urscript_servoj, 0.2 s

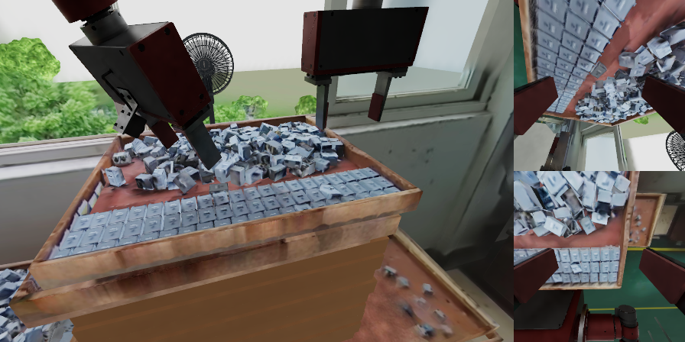R joints 56 82 -15 -65 -40 -108 -125, 436 -241 94, 3 -2 -100, 3 -100 2, 92. L joints -58 86 15 -70 36 -78 -10, 406 17 83, 23 -33 -92, 82 57 0, 92. Torso joints 330. Base. Head -14 30. Camera 85 -11 215, 85 -18 -49, -22 -98 -2
servoj([0.9695, 1.4297, -0.2657, -1.1269, -0.6959, -1.8937, -2.1791]) # right
rq_move(1) # right
servoj([-1.0149, 1.5075, 0.2643, -1.2284, 0.6331, -1.3670, -0.1675]) # left
rq_move(1) # left
set_torso([0.330])
set_base([0.000, 0.000, 0.0000])
set_head([-0.2435, 0.5206])

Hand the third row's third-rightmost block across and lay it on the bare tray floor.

servoj([0.9589, 1.3857, -0.2657, -1.2655, -0.6764, -1.8120, -2.1149]) # right
set_base([0.000, 0.000, -0.0002])
